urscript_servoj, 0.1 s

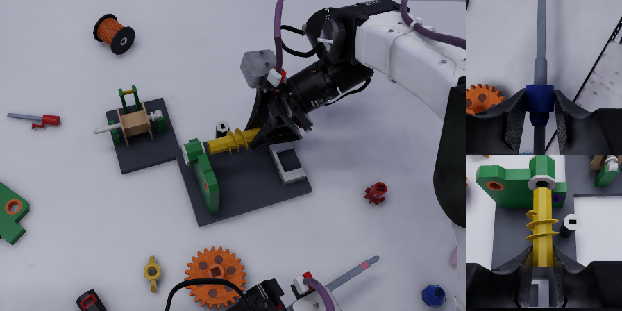R joints 17 129 102 -66 -60 -92, 368 -55 85, -28 82 -51, 95 32 -1, 20. L joints -84 89 42 8 -21 -12, 97 -74 80, 44 -68 -59, -86 -50 -7, 30. Camera 3 12 706, 47 -5 -88, -1 -100 5
servoj([0.2985, 2.2600, 1.7835, -1.1432, -1.0408, -1.6102]) # right
rq_move(198) # right
servoj([-1.4700, 1.5566, 0.7405, 0.1321, -0.3697, -0.2058]) # left
rq_move(169) # left

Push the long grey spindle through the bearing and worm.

rq_move(255) # right
servoj([-1.4487, 1.4438, 0.8848, -0.0883, -0.3524, -0.1770]) # left
rq_move(255) # left
